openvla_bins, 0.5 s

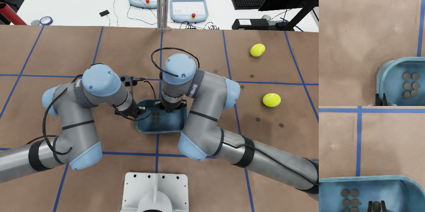R 45 17 611, 0 36 93, 100 -1 0, 18. L -108 41 604, 11 35 93, 99 -8 -8, 7. Camera 647, 0 -36 -93

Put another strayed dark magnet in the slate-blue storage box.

128 136 150 128 128 128 0 128 128 128 128 128 128 0
